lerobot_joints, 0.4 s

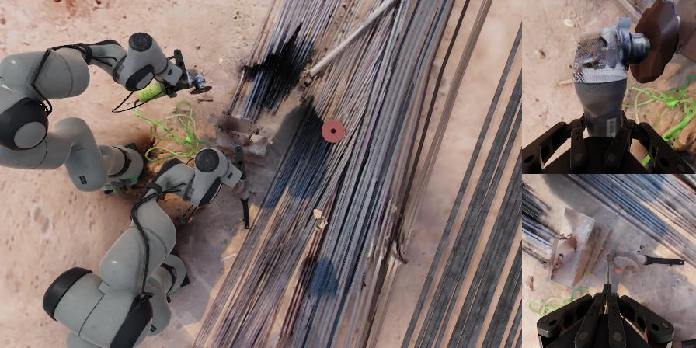R joints 22 3 15 -140 -2 144 52, 399 41 134, 3 -1 -100, -24 -97 0, 4. L joints -1 -8 34 -157 8 147 34, 329 456 91, -3 -3 -100, -13 -99 3, 66. Camera 480 -109 1305, 3 6 -100, 92 -40 1
{"right_j1.pos": 21.7, "right_j2.pos": 3.3, "right_j3.pos": 14.9, "right_j4.pos": -140.2, "right_j5.pos": -2.3, "right_j6.pos": 144.4, "right_j7.pos": 52.2, "right_grip.pos": 5, "left_j1.pos": -0.9, "left_j2.pos": -8.0, "left_j3.pos": 34.4, "left_j4.pos": -156.6, "left_j5.pos": 8.5, "left_j6.pos": 146.9, "left_j7.pos": 33.6, "left_grip.pos": 75}

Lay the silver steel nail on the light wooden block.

{"right_j1.pos": 30.4, "right_j2.pos": 21.7, "right_j3.pos": 14.5, "right_j4.pos": -116.2, "right_j5.pos": -6.9, "right_j6.pos": 137.0, "right_j7.pos": 85.1, "right_grip.pos": 0, "left_j1.pos": 12.2, "left_j2.pos": -12.6, "left_j3.pos": 37.0, "left_j4.pos": -159.9, "left_j5.pos": 16.1, "left_j6.pos": 147.9, "left_j7.pos": 13.7, "left_grip.pos": 29}
